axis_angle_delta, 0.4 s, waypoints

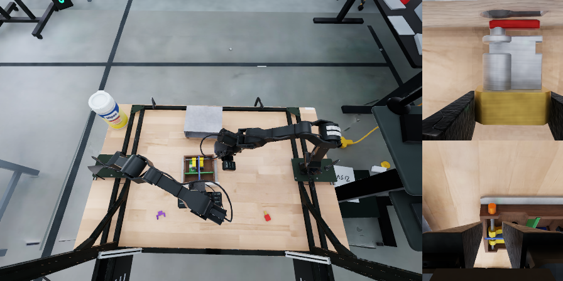R 49 -25 74, -2 49 -87, -100 -5 -1, 24. L -152 64 45, 24 1 -97, 5 -100 0, 42. Camera -243 14 920, 40 1 -92, 2 -100 0

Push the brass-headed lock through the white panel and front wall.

right position: 0.0 0.0 0.0; rotation: 0.93 0.02 -0.36 0.1; gripper: 2.4
left position: 1.9 0.2 0.1; rotation: -0.79 -0.23 -0.57 0.1; gripper: 0.0
